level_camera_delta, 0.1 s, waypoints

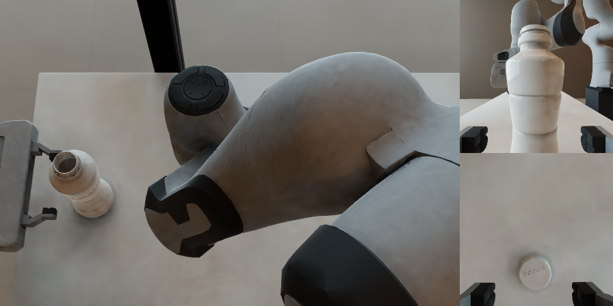R -35 860 294, 0 100 0, 0 0 100, 62. L -269 836 265, 100 1 0, 0 0 -100, 77. Camera 915, 0 94 35, 100 0 0

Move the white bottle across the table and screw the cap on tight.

R500515500499501500501 L502508500499499499501
